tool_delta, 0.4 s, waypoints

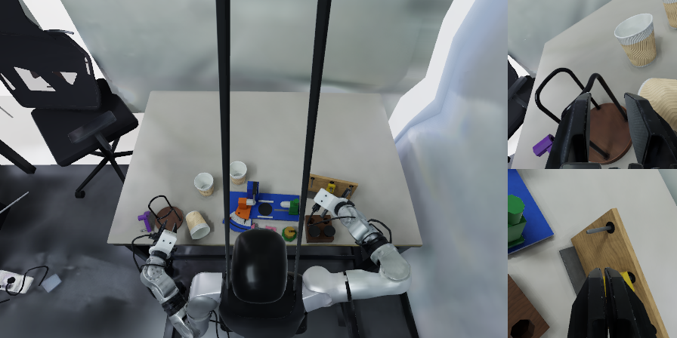R 226 906 438, -28 58 76, 52 -57 63, 0. L -289 928 343, 11 23 97, 87 46 -21, 25. Camera 1061, -1 86 51, 100 2 0

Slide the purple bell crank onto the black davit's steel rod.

R500500500500500500500 L417463502525484451502
